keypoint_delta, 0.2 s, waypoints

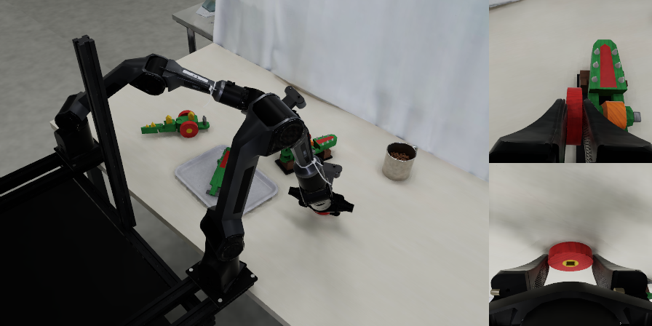R 206 947 878, 22 80 56, -93 -1 38, 55. L 161 888 1101, 63 70 33, 46 0 -89, 14. Camera 967, 0 68 74, 100 0 0

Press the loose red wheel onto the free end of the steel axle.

R502499501462500516539500485 L500500500494500512507500488
